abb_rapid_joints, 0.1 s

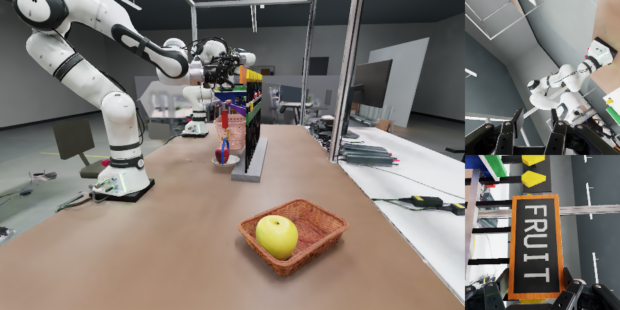R joints 35 -42 -6 -158 -150 150 61, 451 -292 487, 96 29 0, 0 -1 100, 74. L joints -72 -30 42 -132 -65 96 -130, 252 153 580, -56 -82 -9, 50 -24 -83, 43. Camera 556 -1301 454, -14 94 -32, 99 14 0
T_ROB_R: MoveAbsJ [35.2,-42.3,-5.6,-158.3,-150.3,149.8,60.6], vmax, fine, tool0;
T_ROB_R: g_MoveTo 74.1;
T_ROB_L: MoveAbsJ [-71.9,-30.2,41.6,-131.6,-64.7,96.0,-130.0], vmax, fine, tool0;
T_ROB_L: g_MoveTo 43.4;

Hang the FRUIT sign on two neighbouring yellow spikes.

T_ROB_R: MoveAbsJ [35.4,-41.7,-6.1,-158.1,-150.9,149.6,61.1], vmax, fine, tool0;
T_ROB_R: g_MoveTo 34.3;
T_ROB_L: g_MoveTo 43.6;
